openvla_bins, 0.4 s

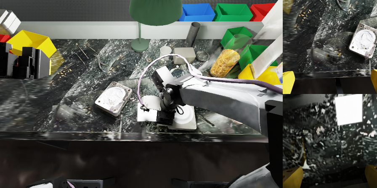R 91 75 580, -8 38 92, 12 -91 39, 75. L -279 -63 318, 1 2 100, 100 4 -2, 94. Camera 559, -1 -50 -87

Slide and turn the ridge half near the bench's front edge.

130 128 128 128 129 128 206 128 128 128 128 128 128 255
